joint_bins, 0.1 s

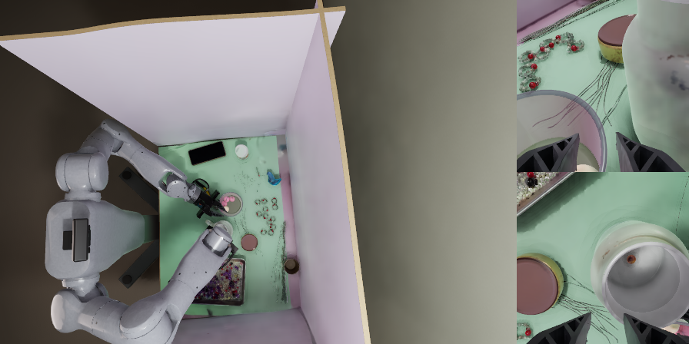R joints 33 -84 -57 -97 -41 -42 4, 386 -46 161, 0 2 -100, -75 66 1, 18. L joints 101 -51 -55 -111 -12 21 1, 371 53 48, 70 -48 -53, -66 -72 -20, 21. Camera 536 47 1418, 0 13 -99, 100 -5 -1

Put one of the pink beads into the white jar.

123 124 131 134 142 133 133 74 137 136 123 118 125 127 131 69
